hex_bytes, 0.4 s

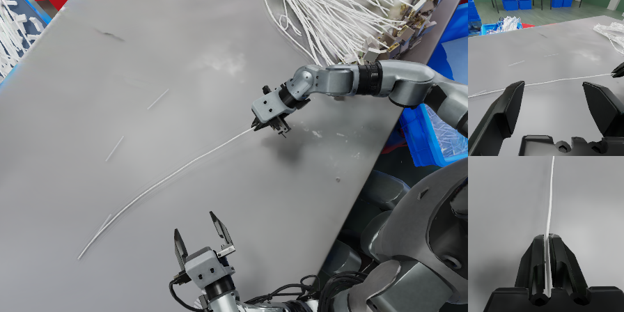R 54 690 219, -59 73 -35, -53 -2 85, 3. L -72 575 -12, -40 28 87, 90 -4 43, 67. Camera 773, 0 98 21, 100 0 0

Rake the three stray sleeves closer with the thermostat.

7355DE7388377B7779FFF7C07CC7E28ED5BA768334
